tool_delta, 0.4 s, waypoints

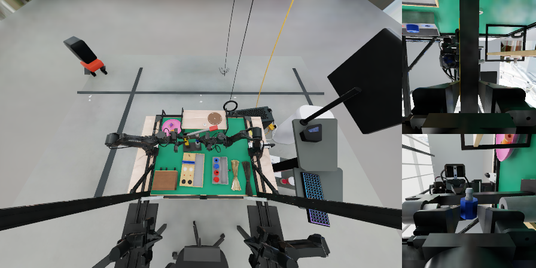R -27 860 333, -100 0 4, 0 100 -4, 26. L -124 833 322, 98 19 9, -9 0 100, 25. Camera 1024, 0 91 41, 100 0 0

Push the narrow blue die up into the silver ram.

R500501500503499426487 L500500500500500500487
